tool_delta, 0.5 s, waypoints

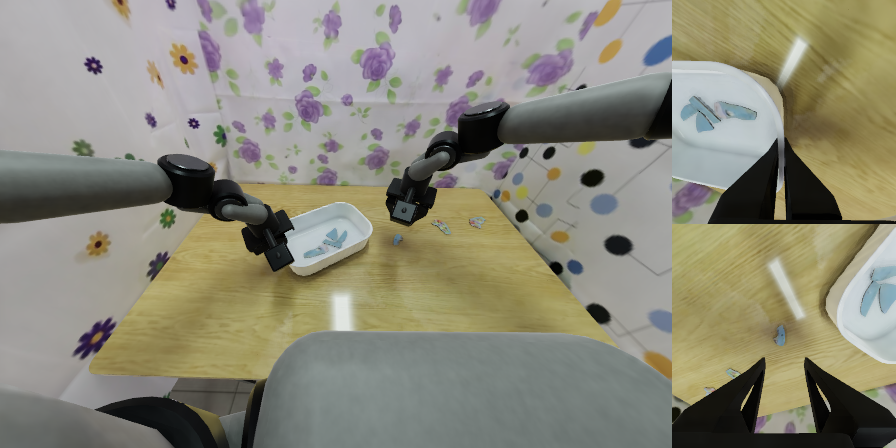R 176 340 357, 0 100 1, -89 0 46, 48. L -133 384 283, 15 99 7, -85 17 -50, 5. Base. Camera 436, 1 71 70, 100 -1 0

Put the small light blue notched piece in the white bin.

R499494565500500491501 L500500500500501500495
